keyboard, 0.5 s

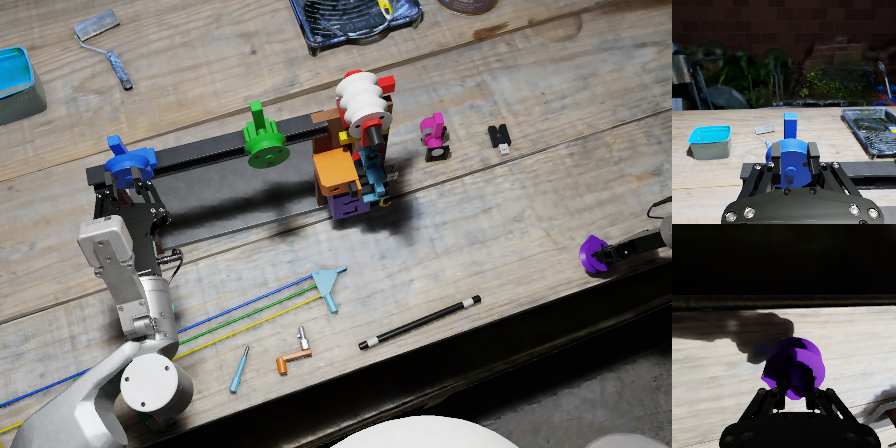R 464 1005 369, -37 92 11, -84 -28 -46, 16. L -258 683 342, -27 -1 96, 96 -1 27, 24. Camera 1067, 0 92 39, 100 0 0

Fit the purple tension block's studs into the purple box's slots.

R> a51 r11 s1 k1 e14 j15 x16
